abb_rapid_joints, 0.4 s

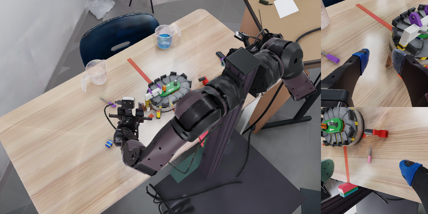R joints -22 29 35 103 75 10 -71, 222 -242 156, 45 49 -74, -4 -82 -57, 92. L joints -18 -45 46 62 -31 -29 -27, 325 164 102, 68 -65 -33, -68 -73 4, 32. Camera -261 462 1105, 43 -31 -85, -59 -81 0
T_ROB_R: MoveAbsJ [-21.7,29.5,35.1,103.3,74.7,9.6,-70.6], vmax, fine, tool0;
T_ROB_R: g_MoveTo 92.4;
T_ROB_L: MoveAbsJ [-18.3,-45.2,45.7,61.8,-30.8,-29.3,-26.7], vmax, fine, tool0;
T_ROB_L: g_MoveTo 32.0;

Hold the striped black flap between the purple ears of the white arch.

T_ROB_R: g_MoveTo 92.8;
T_ROB_L: MoveAbsJ [-20.6,-46.3,39.4,76.7,-47.9,-14.8,3.2], vmax, fine, tool0;
T_ROB_L: g_MoveTo 32.1;
